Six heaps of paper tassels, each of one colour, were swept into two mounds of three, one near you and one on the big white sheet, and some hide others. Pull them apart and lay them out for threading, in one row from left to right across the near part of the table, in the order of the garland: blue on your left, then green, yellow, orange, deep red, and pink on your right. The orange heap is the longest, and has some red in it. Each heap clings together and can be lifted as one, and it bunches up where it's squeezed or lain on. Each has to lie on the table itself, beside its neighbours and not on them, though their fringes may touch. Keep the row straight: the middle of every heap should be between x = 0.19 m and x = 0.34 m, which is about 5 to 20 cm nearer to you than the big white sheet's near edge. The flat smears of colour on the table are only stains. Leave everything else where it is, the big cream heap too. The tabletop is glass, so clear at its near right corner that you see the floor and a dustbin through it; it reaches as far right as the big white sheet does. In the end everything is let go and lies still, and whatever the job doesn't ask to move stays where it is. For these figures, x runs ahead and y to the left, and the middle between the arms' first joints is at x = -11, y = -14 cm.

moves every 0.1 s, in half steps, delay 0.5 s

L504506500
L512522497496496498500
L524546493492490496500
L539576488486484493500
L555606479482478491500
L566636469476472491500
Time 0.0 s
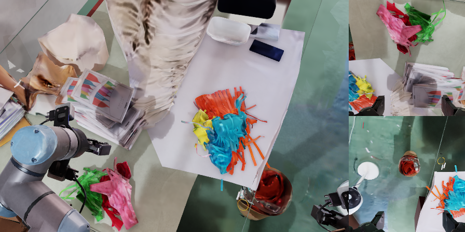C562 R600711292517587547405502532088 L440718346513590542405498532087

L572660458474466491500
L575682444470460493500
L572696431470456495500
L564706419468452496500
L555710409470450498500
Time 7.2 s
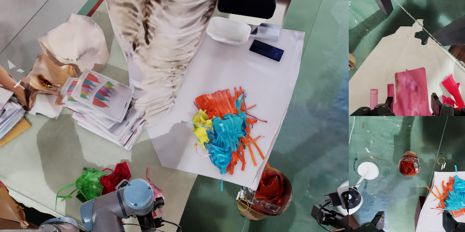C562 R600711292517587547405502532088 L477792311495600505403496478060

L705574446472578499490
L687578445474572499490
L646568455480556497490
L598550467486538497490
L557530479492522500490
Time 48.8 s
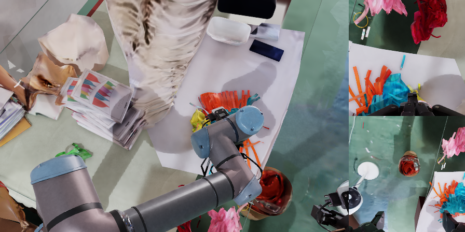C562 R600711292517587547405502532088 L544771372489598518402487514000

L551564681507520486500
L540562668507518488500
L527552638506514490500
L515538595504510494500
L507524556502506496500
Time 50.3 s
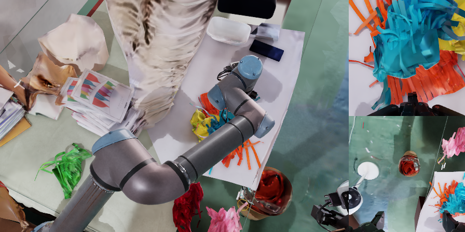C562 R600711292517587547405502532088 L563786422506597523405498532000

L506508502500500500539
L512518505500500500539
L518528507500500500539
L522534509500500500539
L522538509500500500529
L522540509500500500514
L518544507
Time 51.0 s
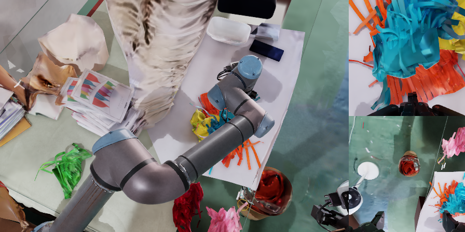C562 R600711292517587547405502532088 L563787422506597523405498532000

L516546505
L512546505
L508548504
L506548502
L504548500
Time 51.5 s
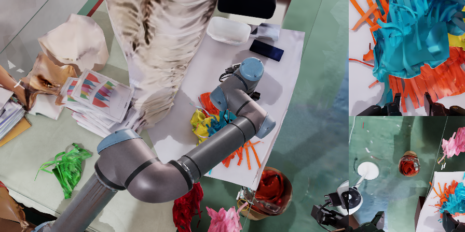C562 R600711292517587547405502532088 L566792424506597523405498532039

L500548492
L497544486
L491532476
L488522467
L486508461
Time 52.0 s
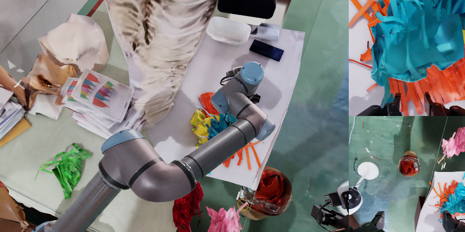C562 R600711292517587547405502532088 L568799425506597523405498532039

L484498457
L482496455
L482494455
L486494465
L488494467
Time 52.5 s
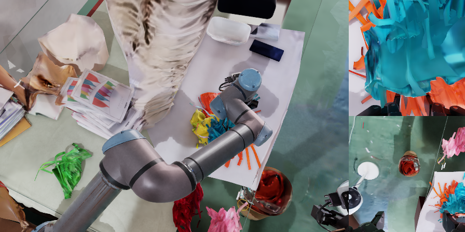C562 R600711292517587547405502532088 L566805421506597523405498532039

L488494469
L489494471
L489494471
L489494473
L491494474
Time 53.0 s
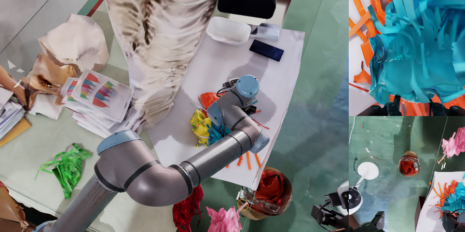C562 R600711292517587547405502532088 L564805416506597523405498532039

L491494478
L493494478
L493494480
L493494482
L493494484
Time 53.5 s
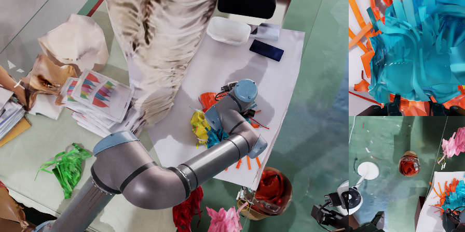C562 R600711292517587547405502532088 L562805412506597523405498532039

L495496484
L495496486
L497496488
L497496488
L497496490
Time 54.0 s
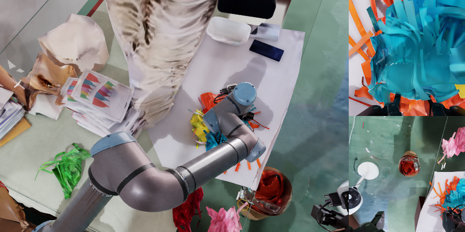C562 R600711292517587547405502532088 L561805409506597523405498532039

L497496490
L497494490
L499494490
L499494490
L498496492
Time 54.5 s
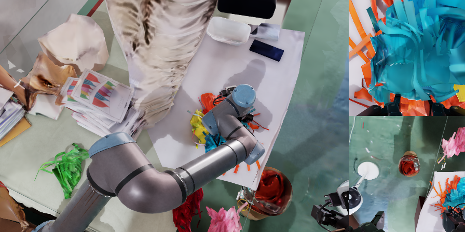C562 R600711292517587547405502532088 L560805407506597523405498532039

L498496492
L496496492
L497496490
L497496490
L498496492
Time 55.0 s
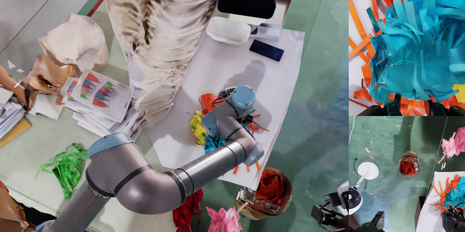C562 R600711292517587547405502532088 L560805406506597523405498532039

L498496494
L500496496
L500494496
L500494498
L500496498
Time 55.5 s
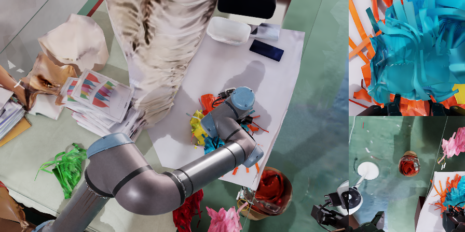C562 R600711292517587547405502532088 L559805405506597523405498532039

hold
hold
hold
hold
L500454498500500502540
L498408496500500502540
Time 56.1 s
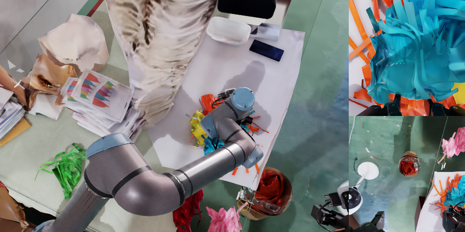C562 R600711292517587547405502532088 L559804404506597523405498532039

L489372473500500502540
L478350451502500500540
L468346428502500500538
L458346410500500500523
L466386426500500500508
L475422447500500500508
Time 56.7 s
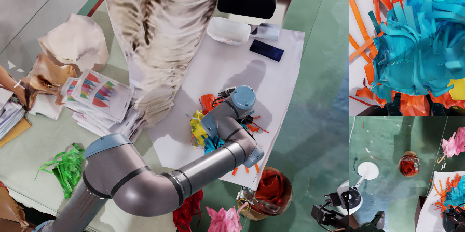C562 R600711292517587547405502532088 L559795403505597523405498532057

L486458469
L493480486
L496492494
L498496498
hold
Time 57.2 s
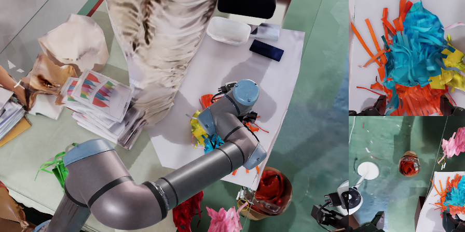C562 R600711292517587547405502532088 L554776393505597523405498532087

hold
hold
hold
L495518480498502504500
L480560429495506514500
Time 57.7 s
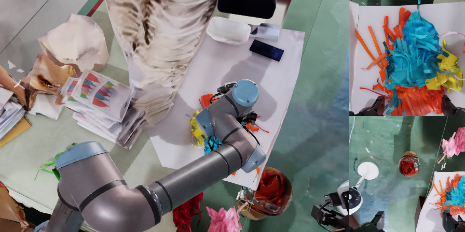C562 R600711292517587547405502532088 L553774391505597524405497532087

L453608363493512528500
L421646310490518538500
L428624336492516532500
L412624331492516534500
L421598364495514528500
L439570401497510520500
L459544438497506514500
L478524467500504508500
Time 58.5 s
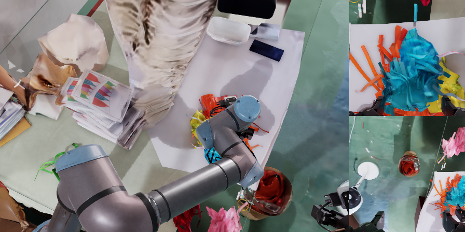C562 R600711292517587547405502532088 L547787375495598520408488537087

L489512483
L494506492
L498502496
hold
hold
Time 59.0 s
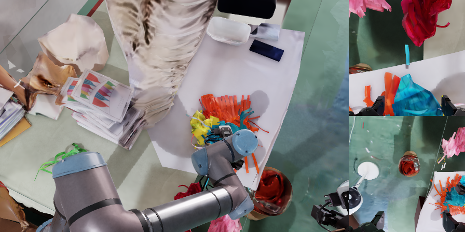C562 R600711292517587547405502532088 L538798359485597518412478542087

hold
hold
L500512504
L498522506
L496534508
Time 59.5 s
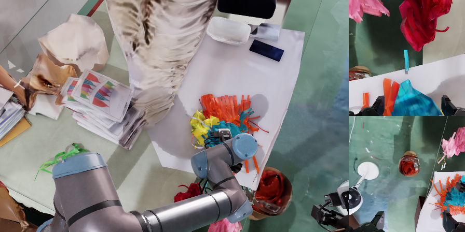C562 R600711292517587547405502532088 L537799358484597519412477543087

L494546510
L492550510
L492552510
L494540508
L494542508
L494542510498500500500
L494534508
L487532511
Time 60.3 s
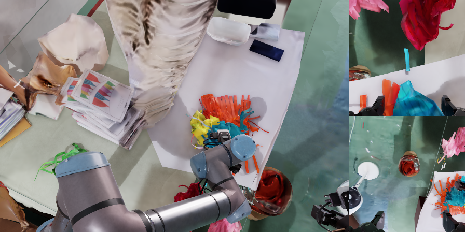C562 R600711292517587547405502532088 L537804359484597519412478543087

L483530513
L483524511
L479518515498504500500
L479512517498508502500
L477508517498510502500
